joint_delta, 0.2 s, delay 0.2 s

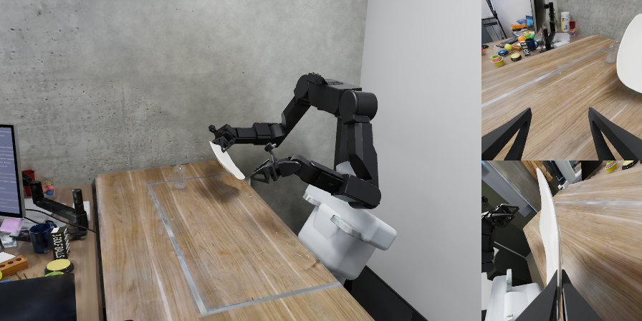R joints -18 34 6 -81 -89 37 66, 452 -228 196, 35 89 -30, 67 -46 -58, 3. L joints 8 -24 0 111 38 -24 -48, 448 199 237, 79 -52 -33, -56 -83 -5, 69. Camera 1015 1635 858, -31 -89 -34, -94 33 0

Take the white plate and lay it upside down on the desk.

R419440536522621611472497 L598430445387623351504501
